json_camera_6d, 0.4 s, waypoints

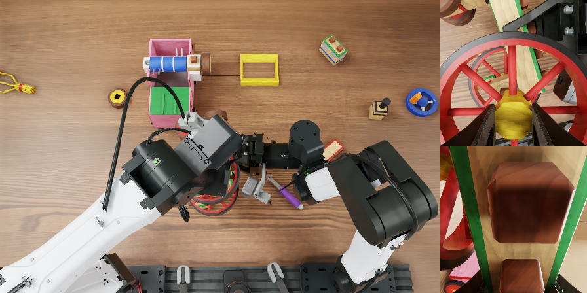R 4 17 814, -99 -2 12, -11 -32 -94, 31. L -22 50 705, 18 4 98, 98 10 -18, 28. Camera 905, -1 -32 -95
{"right": {"position": [0.004, 0.017, 0.814], "rotation": [-0.062, 0.946, -0.317, -0.109, -0.323, -0.940], "gripper": 0.031}, "left": {"position": [-0.022, 0.050, 0.705], "rotation": [0.104, -0.994, 0.025, 0.978, 0.098, -0.183], "gripper": 0.028}}

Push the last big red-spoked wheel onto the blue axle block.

{"right": {"position": [0.004, 0.017, 0.814], "rotation": [-0.063, 0.947, -0.316, -0.110, -0.321, -0.941], "gripper": 0.000}, "left": {"position": [-0.026, 0.062, 0.728], "rotation": [0.105, -0.993, 0.052, 0.983, 0.095, -0.155], "gripper": 0.000}}
